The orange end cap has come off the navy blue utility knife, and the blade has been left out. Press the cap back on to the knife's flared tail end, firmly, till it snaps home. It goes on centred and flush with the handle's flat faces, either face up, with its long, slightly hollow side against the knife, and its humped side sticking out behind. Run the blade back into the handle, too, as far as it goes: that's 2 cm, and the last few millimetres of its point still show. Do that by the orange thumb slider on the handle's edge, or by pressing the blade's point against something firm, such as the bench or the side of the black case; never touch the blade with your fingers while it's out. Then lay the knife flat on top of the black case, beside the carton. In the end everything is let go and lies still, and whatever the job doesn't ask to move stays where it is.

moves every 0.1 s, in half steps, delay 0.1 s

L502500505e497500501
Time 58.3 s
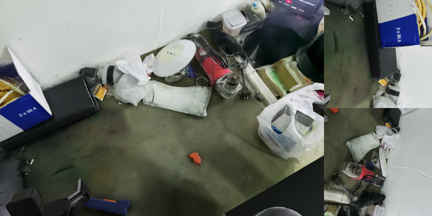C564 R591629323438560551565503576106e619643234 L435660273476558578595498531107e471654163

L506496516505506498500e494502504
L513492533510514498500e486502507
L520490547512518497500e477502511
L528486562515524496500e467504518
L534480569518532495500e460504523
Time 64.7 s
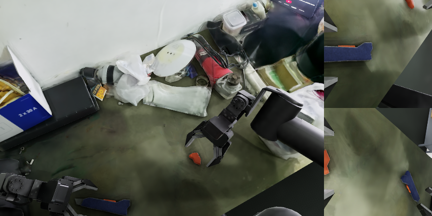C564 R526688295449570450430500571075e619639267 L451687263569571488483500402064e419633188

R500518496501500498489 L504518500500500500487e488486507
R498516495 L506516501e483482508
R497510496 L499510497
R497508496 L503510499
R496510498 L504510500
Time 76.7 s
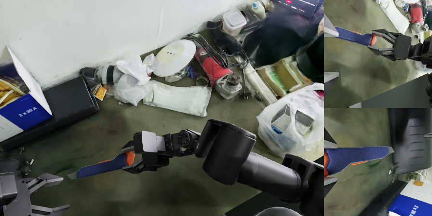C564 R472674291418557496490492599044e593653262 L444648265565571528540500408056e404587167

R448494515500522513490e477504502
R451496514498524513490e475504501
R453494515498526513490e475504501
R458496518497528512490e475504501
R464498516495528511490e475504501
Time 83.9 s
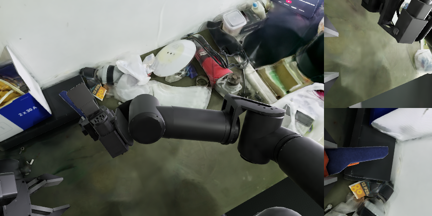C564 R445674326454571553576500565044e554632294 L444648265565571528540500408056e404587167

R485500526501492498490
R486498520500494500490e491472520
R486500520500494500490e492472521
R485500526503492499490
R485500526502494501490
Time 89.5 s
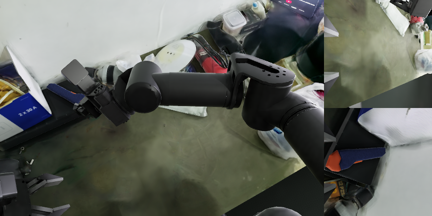C564 R443666335445571544562499579063e554615307 L444648265565571528540500408056e404587167

R517476484
R504490495
hold
hold
hold
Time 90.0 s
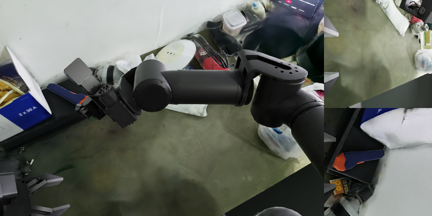C564 R445663333444571544561499579063e559614308 L444648265565571528540500408056e404587167

hold
hold
hold
hold
hold
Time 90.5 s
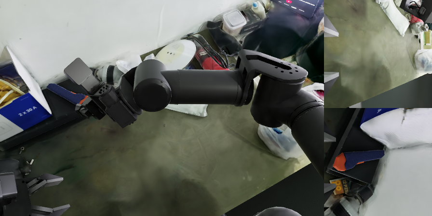C564 R445663333444571544561499579063e559614308 L444648265565571528540500408056e404587167

hold
hold
hold
hold
hold
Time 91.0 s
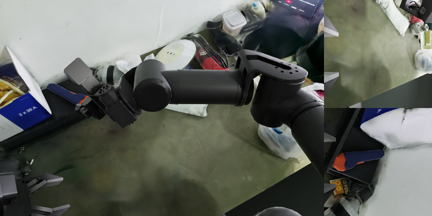C564 R445663333444571544561499579063e559614308 L444648265565571528540500408056e404587167

done
